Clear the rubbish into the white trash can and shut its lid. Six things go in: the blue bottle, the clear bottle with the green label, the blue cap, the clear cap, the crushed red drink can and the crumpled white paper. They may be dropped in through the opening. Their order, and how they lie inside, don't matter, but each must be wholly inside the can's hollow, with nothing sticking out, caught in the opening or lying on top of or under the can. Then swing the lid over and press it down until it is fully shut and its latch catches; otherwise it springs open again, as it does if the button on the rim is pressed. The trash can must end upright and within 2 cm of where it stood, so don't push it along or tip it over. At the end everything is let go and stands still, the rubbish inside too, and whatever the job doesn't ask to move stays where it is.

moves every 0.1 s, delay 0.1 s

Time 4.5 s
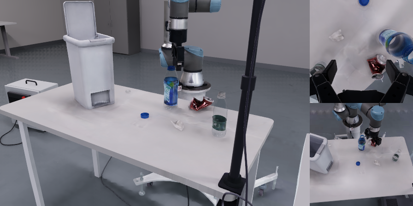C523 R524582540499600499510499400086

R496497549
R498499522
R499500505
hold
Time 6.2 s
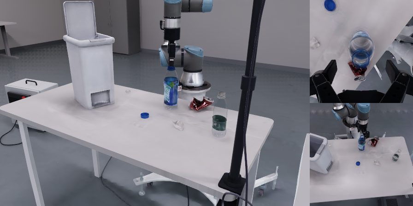C523 R520584562500600500497500400086

R500508500
R500507500
R500506500
R500504500
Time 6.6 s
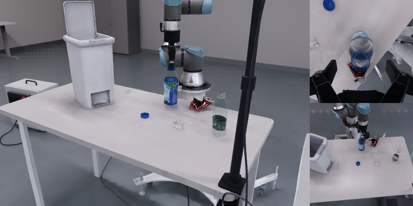C523 R520587562500600500497500400086

R500504500
R500504500
R500504500
R500503500500500500460
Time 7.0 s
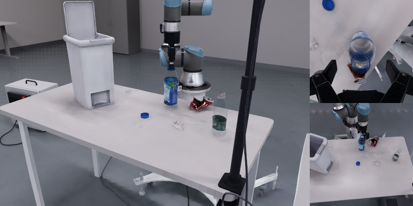C523 R520588562500600500497500400086

R500503500500500500460
R500502500500500500460
R500501500500500500460
R500500500500500500460
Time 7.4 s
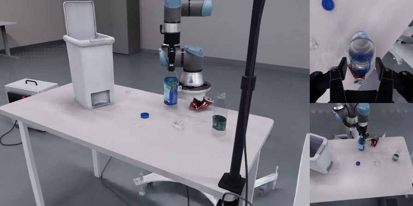C523 R520589562500600500497500400048

R500500500500500500460
R500495500500500500460
R500490500500500500460
R500491500500500500460
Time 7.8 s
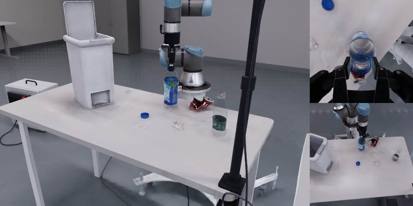C523 R520588562500600500497500400041

R500495500
hold
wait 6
R498496498
R491485495499503500490
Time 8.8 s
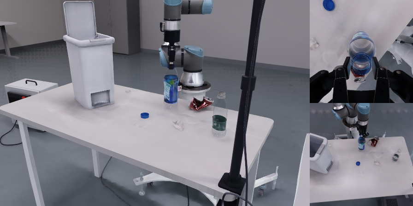C523 R520586562500600500497500400041

R480469492498507500490
R469453491498512500490
R460438492498515501490
R452427495498518501490
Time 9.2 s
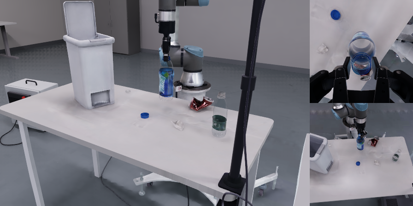C523 R513574559500600498488498401041

R446418502497520502490
R443414511497521501490
R444412521497521502490
R447413530497521501490
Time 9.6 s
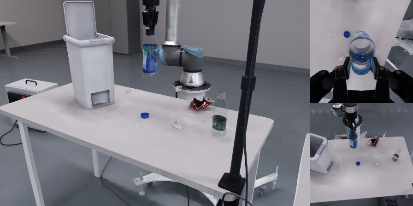C523 R493544561497600495464494407041

R452418537497521502490
R458425541497520501490
R467436541497517502490
R475447537498514501490
